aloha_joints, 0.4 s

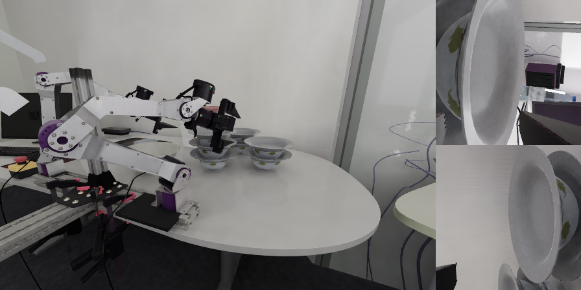R joints -25 31 25 -13 1 90, 242 -405 231, 85 -40 -35, -32 14 -94, 89. L joints -45 98 65 10 18 -82, 322 -103 229, 41 -84 -37, 17 -33 93, 39. Camera -372 -583 348, 90 36 -27, 37 -93 0
[-0.778, 1.717, 1.129, 0.181, 0.323, -1.437, 0.44, -0.433, 0.542, 0.438, -0.232, 0.012, 1.576, 1.00]

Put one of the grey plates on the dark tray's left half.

[-0.789, 1.740, 1.149, 0.206, 0.328, -1.436, 0.44, -0.433, 0.542, 0.438, -0.232, 0.012, 1.576, 1.00]
